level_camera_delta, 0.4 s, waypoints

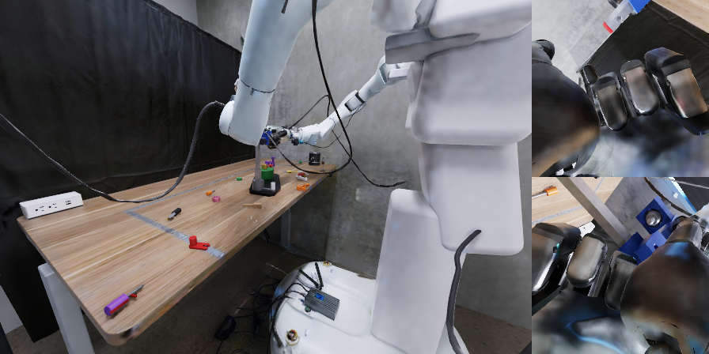R -5 46 832, -40 21 -89, 91 0 -41, 70, tips -31 -123 247, -31 -210 247, -5 -142 145, 21 -138 143, 37 -147 131. L -32 -71 743, 58 2 81, -81 3 58, 40, tips -45 142 232, -45 192 230, -20 155 132, 0 156 130, 15 166 116. Camera 294, 0 26 97, 100 0 0

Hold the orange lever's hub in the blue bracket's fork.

R500513500500500501456t500501500i500500500m500500500r500500500 L500500500500501500503t500500500i500500500
